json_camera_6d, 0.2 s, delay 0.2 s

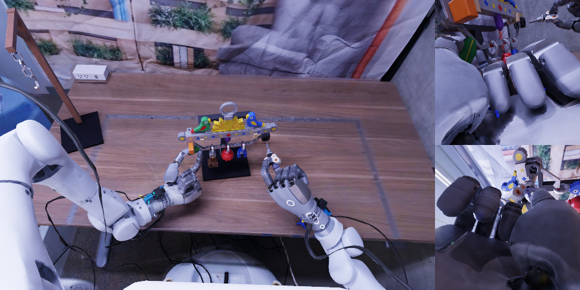R 151 45 787, -16 -84 52, 55 36 75, 7, tips -43 -157 234, -43 -171 235, -19 -135 143, 4 -133 146, 21 -137 140. L -71 18 855, 45 -84 -30, 83 27 49, 21, tips -78 151 215, -80 184 217, -35 141 113, -14 141 110, 7 145 107. Camera 881, 0 -58 -81
{"right": {"position": [0.151, 0.045, 0.787], "rotation": [0.822, -0.401, -0.404, 0.547, 0.362, 0.755], "gripper": 0.007, "thumb": [-0.043, -0.157, 0.234], "index": [-0.043, -0.171, 0.235], "middle": [-0.019, -0.135, 0.143], "ring": [0.004, -0.133, 0.146], "little": [0.021, -0.137, 0.140]}, "left": {"position": [-0.071, 0.018, 0.855], "rotation": [0.328, 0.471, -0.819, 0.832, 0.268, 0.487], "gripper": 0.021, "thumb": [-0.078, 0.151, 0.215], "index": [-0.080, 0.184, 0.217], "middle": [-0.035, 0.141, 0.113], "ring": [-0.014, 0.141, 0.110], "little": [0.007, 0.145, 0.107]}}

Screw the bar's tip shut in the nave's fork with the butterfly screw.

{"right": {"position": [0.150, 0.031, 0.793], "rotation": [0.826, -0.406, -0.391, 0.538, 0.361, 0.762], "gripper": 0.000, "thumb": [-0.043, -0.157, 0.234], "index": [-0.043, -0.171, 0.235], "middle": [-0.019, -0.135, 0.143], "ring": [0.004, -0.133, 0.146], "little": [0.021, -0.137, 0.140]}, "left": {"position": [-0.070, 0.018, 0.855], "rotation": [0.327, 0.471, -0.819, 0.832, 0.267, 0.486], "gripper": 0.000, "thumb": [-0.078, 0.151, 0.215], "index": [-0.080, 0.185, 0.217], "middle": [-0.035, 0.141, 0.113], "ring": [-0.014, 0.141, 0.109], "little": [0.007, 0.145, 0.107]}}
